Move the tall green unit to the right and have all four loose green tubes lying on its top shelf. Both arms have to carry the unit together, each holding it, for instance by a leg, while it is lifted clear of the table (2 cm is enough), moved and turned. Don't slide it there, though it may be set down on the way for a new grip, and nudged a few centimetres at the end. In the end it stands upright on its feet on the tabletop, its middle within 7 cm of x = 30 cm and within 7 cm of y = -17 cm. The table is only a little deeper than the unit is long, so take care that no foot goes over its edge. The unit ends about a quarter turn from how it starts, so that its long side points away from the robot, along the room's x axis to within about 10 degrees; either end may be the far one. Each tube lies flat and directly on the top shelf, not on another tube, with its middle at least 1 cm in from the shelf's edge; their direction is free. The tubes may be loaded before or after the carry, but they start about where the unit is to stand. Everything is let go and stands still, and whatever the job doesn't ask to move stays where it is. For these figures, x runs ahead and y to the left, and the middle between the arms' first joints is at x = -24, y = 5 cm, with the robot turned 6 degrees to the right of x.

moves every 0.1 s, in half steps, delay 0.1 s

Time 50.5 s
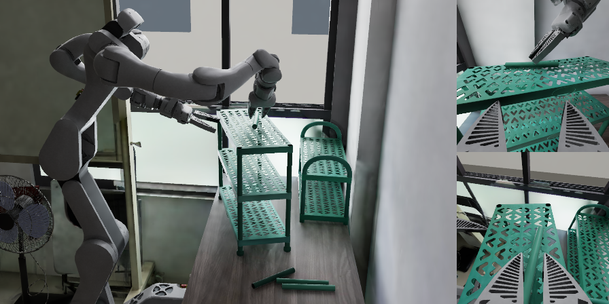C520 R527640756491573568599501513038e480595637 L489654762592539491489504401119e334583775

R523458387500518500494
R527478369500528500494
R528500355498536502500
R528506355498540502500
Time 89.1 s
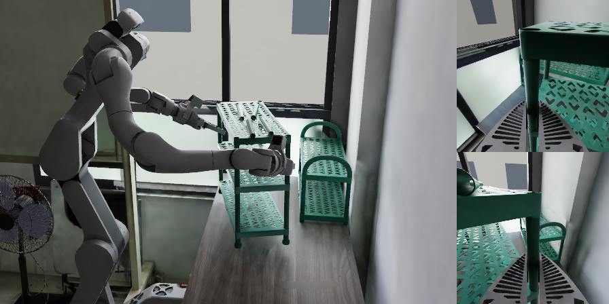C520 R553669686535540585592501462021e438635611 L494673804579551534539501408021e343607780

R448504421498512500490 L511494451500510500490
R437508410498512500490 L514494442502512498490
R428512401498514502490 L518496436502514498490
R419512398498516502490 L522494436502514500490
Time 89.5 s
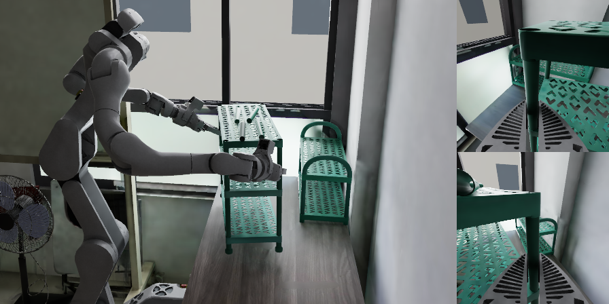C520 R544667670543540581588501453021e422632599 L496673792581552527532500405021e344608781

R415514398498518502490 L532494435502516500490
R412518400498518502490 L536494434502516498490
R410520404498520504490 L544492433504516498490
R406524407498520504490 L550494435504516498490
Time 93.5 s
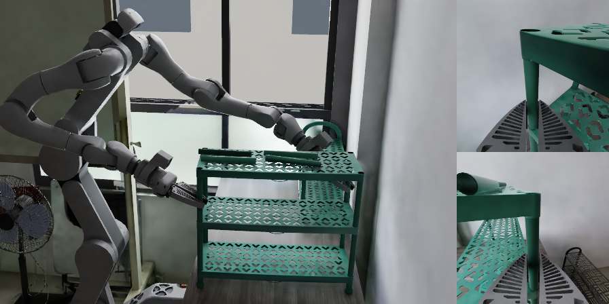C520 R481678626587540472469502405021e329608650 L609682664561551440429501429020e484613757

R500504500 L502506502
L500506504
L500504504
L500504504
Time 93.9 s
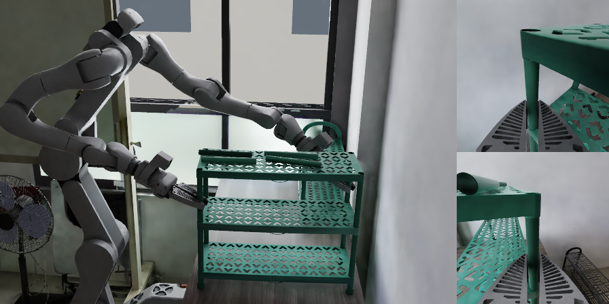C520 R481679626587540473469502405021e330608650 L609682664561551439429501429020e485612756

L500504504
L500504504
L500504504
L500504504
L500504504
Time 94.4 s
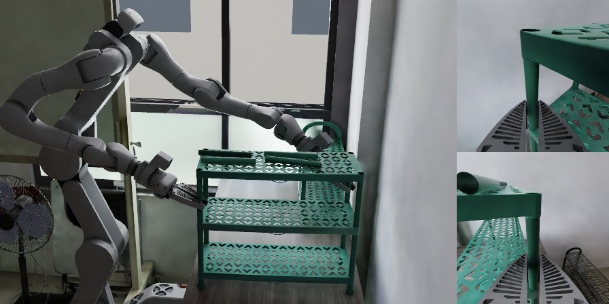C520 R481679626587540473469501405021e330608650 L609682664561551439429501429020e484612756

L500504504
L500504504
L500502504
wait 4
R500500498500502500533 L500502502500500500534
R500500498500502500533 L500502502500500500534
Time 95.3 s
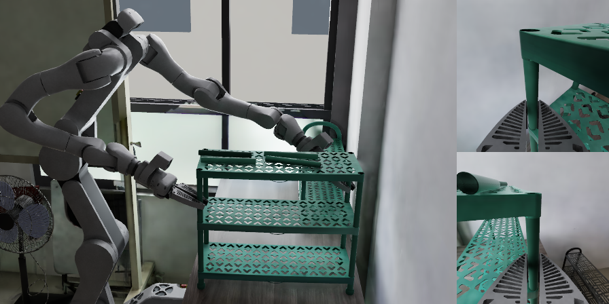C520 R481679626587540472469501405026e330608650 L609682664561551440429502429025e484612756

R500500500500500500522 L500498498498500500523
R500502502 L499496494
L499496494
L499494494
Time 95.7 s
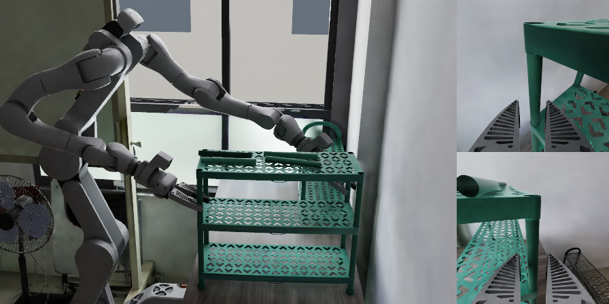C520 R481679626587540472469501405052e330608650 L609684665561552440430502429052e484612756

L499494494
R486496505 L487486507
R475490509 L474478521
R453480515 L455478549
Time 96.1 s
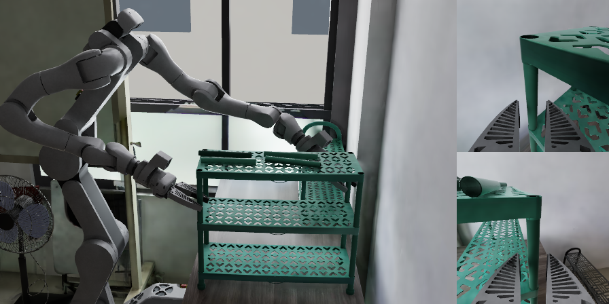C520 R479678627587540472469501405052e329606651 L608680665562550439429502430052e482615760

R440472518 L440472562
R445480516 L445480558
R457486512 L456492545
R479492506 L478500524
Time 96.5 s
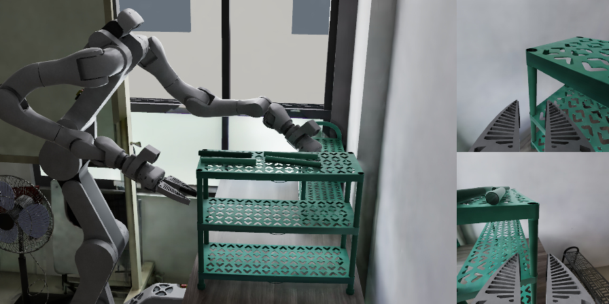C520 R469674630587540472469501405052e325596651 L599673675562550439429502429052e473625773

R492496501 L491506511
R498496500 L498504502
L498504502
L500504502
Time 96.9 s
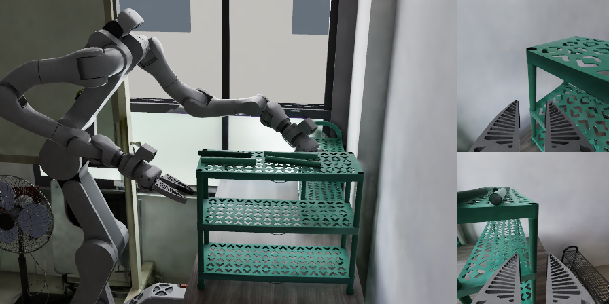C520 R467674630587540472469501405052e324593651 L597673676561550439429502429052e471627775

L500504502
hold
hold
hold
hold
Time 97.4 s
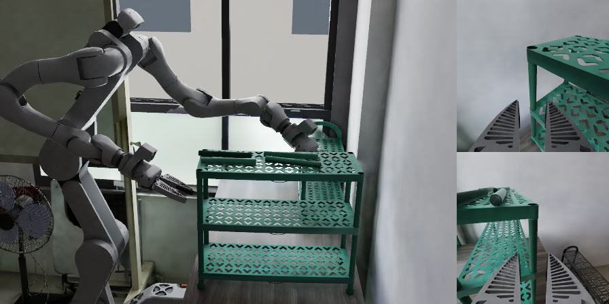C520 R467673630587540472469501405052e324593651 L597673676561551440429501429052e471627775

hold
hold
hold
hold
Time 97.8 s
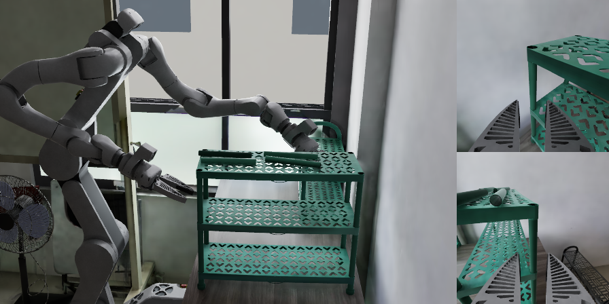C520 R467673630587540472469501405052e324593651 L597673677561551440429501429052e471627775

hold
hold
hold
hold
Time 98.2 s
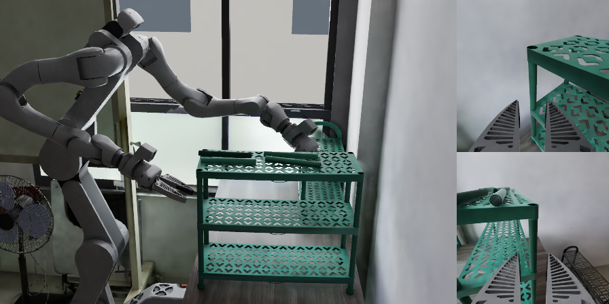C520 R467673630587540472469501405052e324593651 L597673677561551440429501429052e471627775

done
